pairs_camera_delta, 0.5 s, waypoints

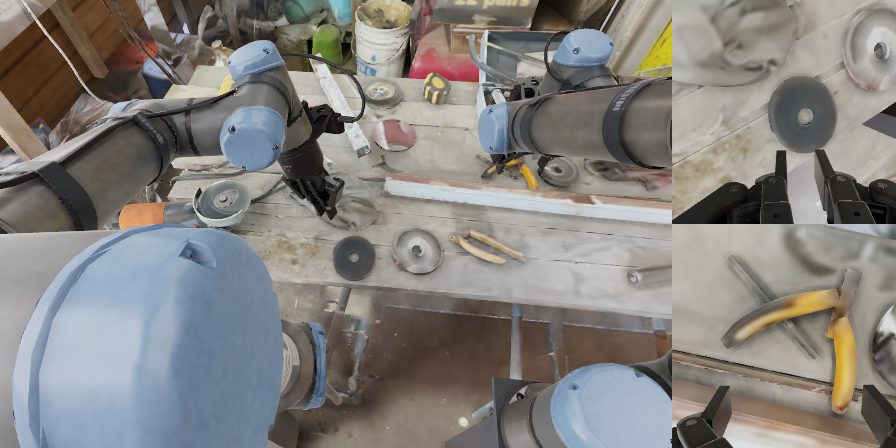R 405 -122 896, 5 49 87, 99 -10 0, 87. L -19 -26 775, 32 65 69, 78 24 -58, 21. Camera 764, -6 -55 -83

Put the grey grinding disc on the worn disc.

R: position x=+125 y=+16 z=+25 rotation rx=-4.5 ry=-5.1 rz=-9.1 grip=+1 | L: position x=+0 y=+0 z=+0 grip=+1
